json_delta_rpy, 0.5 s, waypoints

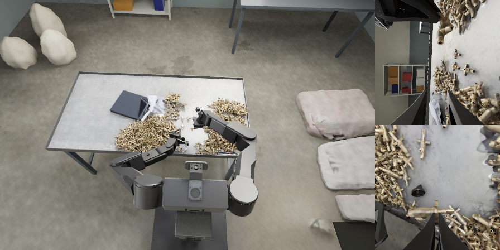R 537 -1 133, -1 34 -94, 24 -91 -33, 4. L 498 109 130, 92 -32 -24, -27 -6 -96, 25. Camera -194 29 1373, 52 2 -86, 5 -100 1

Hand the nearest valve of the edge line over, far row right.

{"right": {"position": {"x": 1.6, "y": 23.4, "z": 2.6}, "rotation": {"roll": 0.3, "pitch": 8.9, "yaw": -3.1}, "grip": 0.00}, "left": {"position": {"x": -8.4, "y": -12.6, "z": -0.2}, "rotation": {"roll": 14.4, "pitch": -9.0, "yaw": -16.3}, "grip": 0.27}}
